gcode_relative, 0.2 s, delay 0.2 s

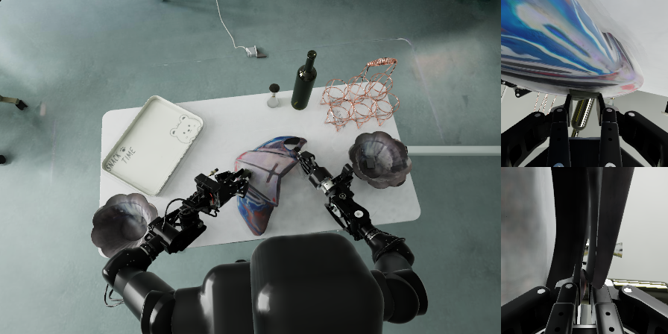R 479 -148 66, 86 46 -20, 19 6 98, 10. L 397 56 94, 60 -68 -41, 60 73 -33, 33. Camera 74 49 1166, 31 -1 -95, -8 -100 -1

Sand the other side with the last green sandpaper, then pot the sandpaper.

T1 G91 G1 X0.6 Y0.0 Z0.0 A0.0 B0.0 C0.0 S0.0
T2 G91 G1 X-4.4 Y-7.6 Z2.8 A1.1 B0.1 C-1.0 S0.0
